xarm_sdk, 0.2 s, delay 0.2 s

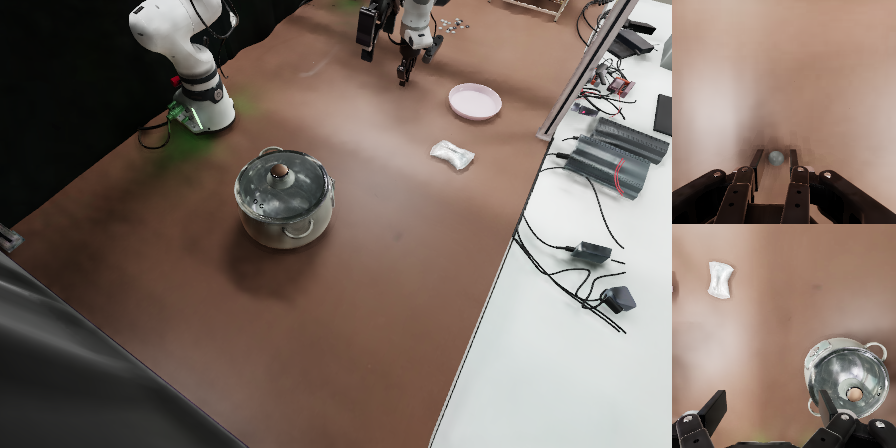R 580 -527 456, -6 7 -100, 4 -100 -8, 88. L 467 -3 20, 0 2 -100, 2 -100 -2, 29. Camera 857 -1143 855, -28 47 -84, 85 52 0
right.set_servo_cartesian([579.9, -526.9, 455.5, -175.7, 3.5, 2.7])
right.set_gripper_position(850)
left.set_servo_cartesian([467.4, -2.5, 20.1, -179.1, 0.0, 1.3])
left.set_gripper_position(275)

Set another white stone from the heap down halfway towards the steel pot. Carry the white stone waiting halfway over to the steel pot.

right.set_servo_cartesian([561.1, -444.9, 352.1, -176.1, 2.2, 16.1])
right.set_gripper_position(463)
left.set_servo_cartesian([460.0, 66.9, 80.2, -179.2, 0.3, 1.3])
left.set_gripper_position(266)
